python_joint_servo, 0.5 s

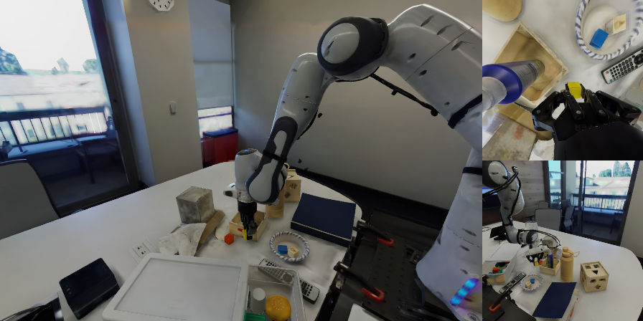R joints -5 48 7 -116 -17 163 -43, 556 31 66, -1 -1 -100, -84 54 0, 31. Camera 163 539 625, 60 -72 -36, -77 -63 -2
arm.servo_j([-0.096, 0.846, 0.114, -2.029, -0.304, 2.853, -0.754])
arm.gripper.move(0.031)

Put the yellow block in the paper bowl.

arm.servo_j([-0.397, 0.685, 0.143, -2.380, -0.628, 3.029, -1.315])
arm.gripper.move(0.000)
